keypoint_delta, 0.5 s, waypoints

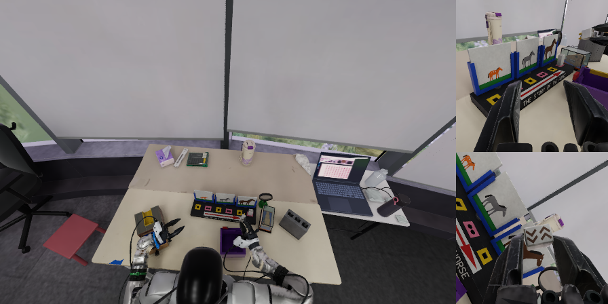R 99 851 334, -36 3 93, 50 -84 21, 26. L -198 868 325, 83 -3 56, 56 -7 -83, 39. Camera 1019, 2 74 67, 100 -3 0

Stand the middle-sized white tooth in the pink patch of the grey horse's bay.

R438492535587547508578610494 L493495501500509500493502506
